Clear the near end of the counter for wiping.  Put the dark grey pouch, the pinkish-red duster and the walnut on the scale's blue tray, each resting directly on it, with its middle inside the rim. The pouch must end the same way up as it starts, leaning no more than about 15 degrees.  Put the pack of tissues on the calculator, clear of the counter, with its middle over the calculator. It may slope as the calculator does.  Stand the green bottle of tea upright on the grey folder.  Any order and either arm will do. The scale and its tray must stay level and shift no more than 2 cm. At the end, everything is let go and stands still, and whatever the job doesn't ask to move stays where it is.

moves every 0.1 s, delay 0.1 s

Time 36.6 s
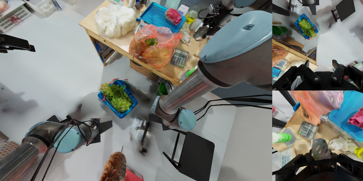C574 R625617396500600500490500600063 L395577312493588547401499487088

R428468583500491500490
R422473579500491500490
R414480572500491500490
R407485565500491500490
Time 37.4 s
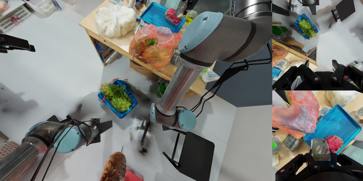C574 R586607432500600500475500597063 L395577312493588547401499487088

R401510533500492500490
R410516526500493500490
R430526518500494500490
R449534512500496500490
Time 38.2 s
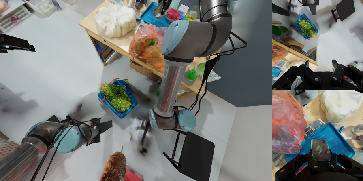C574 R552619443500600500467500594063 L395577312493588547401499487088

R496530499
R497519499
R498510499500500500525
R498504499500500500525
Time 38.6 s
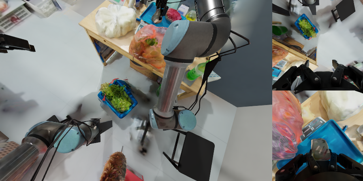C574 R552628443500600500466500594063 L395577312493588547401499487088

R499500499500500500525
R499498499500500500525
R499498500500500500524
R500497500500500500508
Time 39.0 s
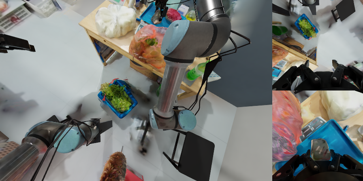C574 R551629442500600500466500594084 L395577312493588547401499487088

R500497500
R501498500
R501498500
R501500501
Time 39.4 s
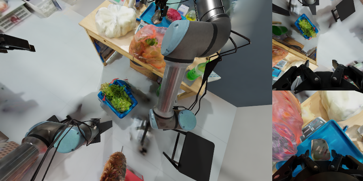C574 R551628442500600500466500594088 L395577312493588547401499487088

R501500501
hold
hold
R500503500
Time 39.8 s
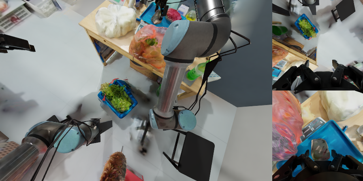C574 R551627443500600500466500594088 L395577312493588547401499487088

R500503500
R500502500
hold
hold
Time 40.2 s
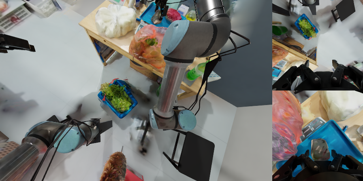C574 R551628443500600500466500594088 L395577312493588547401499487088

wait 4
R500482500
R500465500
R502445499
R504432498
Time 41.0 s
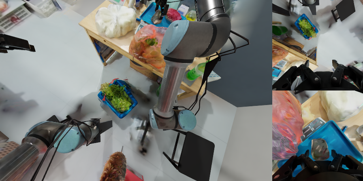C574 R551625443500600500466500594088 L395577312493588547401499487088

R527441490500498500500
R550454482500495500500
R573474474500492500493
R589485468501490500493
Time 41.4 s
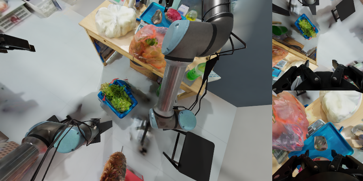C574 R557612441500600499465501594088 L395577312493588547401499487088

R597497463501490500489
R601505458501490500489
R601511453501489500491
R599515449501489500493
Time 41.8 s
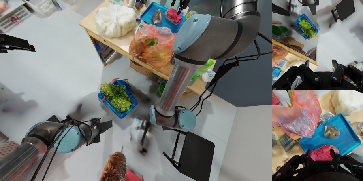C574 R579610433500600500457500590079 L395577312493588547401499487088

R597519446500488500493
R595521443500488500495
R593524440500488500493
R592525438500488499494
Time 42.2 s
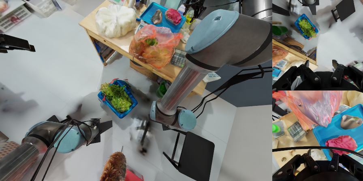C574 R603615421499600500449500586073 L395577312493588547401499487088

R591526437501488499493
R590527436501488499494
R590527436501489500493
R590528436500489500494
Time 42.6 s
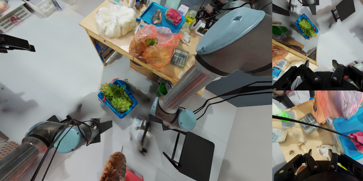C574 R626622406500600500440500580067 L395577312493588547401499487088

R589528436500489500493
R589529436500488500495
R586533438500488500494
R584536440500488500495
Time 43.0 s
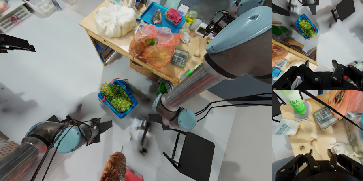C574 R648629391500600500433500574061 L395577312493588547401499487088

R572538449500490500500
R560539457500491500500
R541530471500494500500
R525522482500496500500
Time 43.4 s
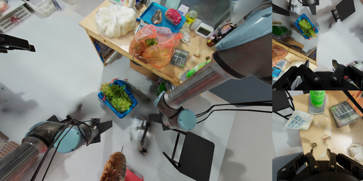C574 R666638379500600500427500568058 L395577312493588547401499487088

R513512490
R506506495
R503503498
R502501499
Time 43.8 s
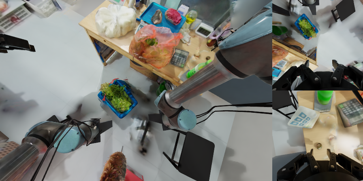C574 R671642376500600500425500566058 L395577312493588547401499487088

hold
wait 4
R499513500
R499527500
R499539500
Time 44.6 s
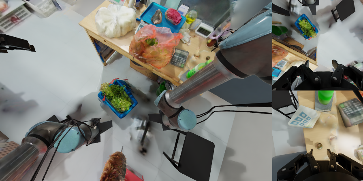C574 R671643375500600500425500566058 L395577312493588547401499487088

R499547500
R499546500
R499543500
R499532500
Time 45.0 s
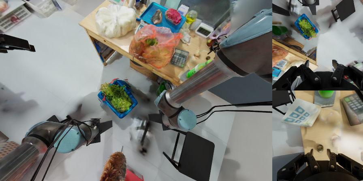C574 R671653375500600500425500566058 L395577312493588547401499487088

R499522500
R499512500500500500460
R499506500500500500460
R499503500500500500460
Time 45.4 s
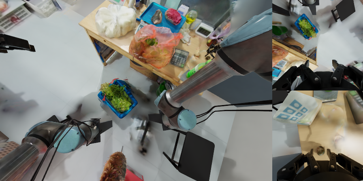C574 R671659375500600500425500566058 L395577312493588547401499487088

R499502500
R499501500500500500460
R499501500500500500464
R499500500500500500464
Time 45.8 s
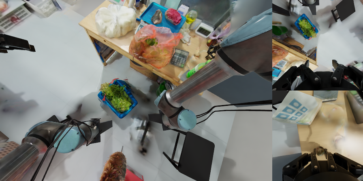C574 R671659375500600500425500566036 L395577312493588547401499487088

R498482500500500500464
R498464500
R491443505
R485426511
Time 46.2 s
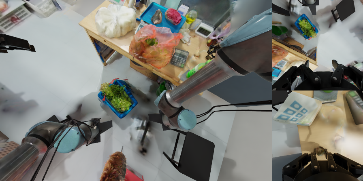C574 R671657375499600500425500566036 L395577312493588547401499487088

R464427524500496500490
R446431535500493500490
R429443546500491500490
R417452553501490499490
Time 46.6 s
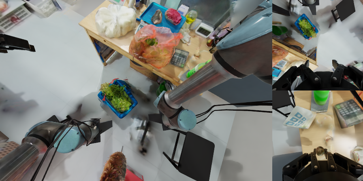C574 R664641380499600499423500564036 L395577312493588547401499487088

R410459557501489499490
R407463559501489499490
R405466560500489500490
R404468560500489500490
